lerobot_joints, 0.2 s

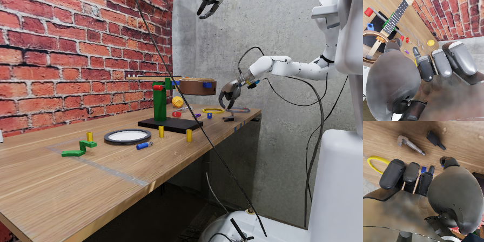R joints -74 -52 -27 -145 -67 -60 45, 399 -215 76, 1 -1 -100, -90 44 -2, 21, tips -62 -148 227, -60 -176 226, -30 -140 134, -6 -137 139, 10 -146 127. L joints -36 45 54 -120 19 -47 -58, 454 2 488, 73 23 -65, 24 -97 -7, 32, tips -60 150 218, -59 193 219, -28 153 120, -7 157 116, 12 161 110. Camera 28 820 242, 52 -83 -22, -85 -53 0
{"right_j1.pos": -73.7, "right_j2.pos": -52.0, "right_j3.pos": -26.8, "right_j4.pos": -145.5, "right_j5.pos": -66.7, "right_j6.pos": -60.1, "right_j7.pos": 45.2, "right_grip.pos": 22, "right_thumb_x.pos": -62.2, "right_thumb_y.pos": -147.5, "right_thumb_z.pos": 227.4, "right_index_x.pos": -59.5, "right_index_y.pos": -175.6, "right_index_z.pos": 226.4, "right_middle_x.pos": -29.6, "right_middle_y.pos": -139.8, "right_middle_z.pos": 134.3, "right_ring_x.pos": -6.0, "right_ring_y.pos": -137.0, "right_ring_z.pos": 139.4, "right_little_x.pos": 9.6, "right_little_y.pos": -146.5, "right_little_z.pos": 127.1, "left_j1.pos": -35.7, "left_j2.pos": 45.4, "left_j3.pos": 54.4, "left_j4.pos": -119.7, "left_j5.pos": 19.4, "left_j6.pos": -47.1, "left_j7.pos": -57.8, "left_grip.pos": 33, "left_thumb_x.pos": -60.3, "left_thumb_y.pos": 150.1, "left_thumb_z.pos": 218.2, "left_index_x.pos": -59.4, "left_index_y.pos": 192.6, "left_index_z.pos": 219.0, "left_middle_x.pos": -28.0, "left_middle_y.pos": 153.3, "left_middle_z.pos": 119.7, "left_ring_x.pos": -7.5, "left_ring_y.pos": 157.1, "left_ring_z.pos": 116.3, "left_little_x.pos": 11.9, "left_little_y.pos": 161.2, "left_little_z.pos": 110.0}

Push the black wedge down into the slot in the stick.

{"right_j1.pos": -74.1, "right_j2.pos": -50.4, "right_j3.pos": -27.3, "right_j4.pos": -144.3, "right_j5.pos": -67.5, "right_j6.pos": -60.3, "right_j7.pos": 44.6, "right_grip.pos": 24, "right_thumb_x.pos": -61.8, "right_thumb_y.pos": -148.2, "right_thumb_z.pos": 227.2, "right_index_x.pos": -59.3, "right_index_y.pos": -174.9, "right_index_z.pos": 226.1, "right_middle_x.pos": -29.6, "right_middle_y.pos": -139.8, "right_middle_z.pos": 134.2, "right_ring_x.pos": -6.0, "right_ring_y.pos": -137.0, "right_ring_z.pos": 139.4, "right_little_x.pos": 9.6, "right_little_y.pos": -146.5, "right_little_z.pos": 127.1, "left_j1.pos": -37.1, "left_j2.pos": 46.3, "left_j3.pos": 55.9, "left_j4.pos": -119.9, "left_j5.pos": 19.6, "left_j6.pos": -46.6, "left_j7.pos": -56.2, "left_grip.pos": 35, "left_thumb_x.pos": -60.3, "left_thumb_y.pos": 150.1, "left_thumb_z.pos": 218.2, "left_index_x.pos": -59.4, "left_index_y.pos": 192.6, "left_index_z.pos": 219.0, "left_middle_x.pos": -28.0, "left_middle_y.pos": 153.3, "left_middle_z.pos": 119.7, "left_ring_x.pos": -7.5, "left_ring_y.pos": 157.0, "left_ring_z.pos": 116.3, "left_little_x.pos": 11.9, "left_little_y.pos": 161.2, "left_little_z.pos": 110.0}
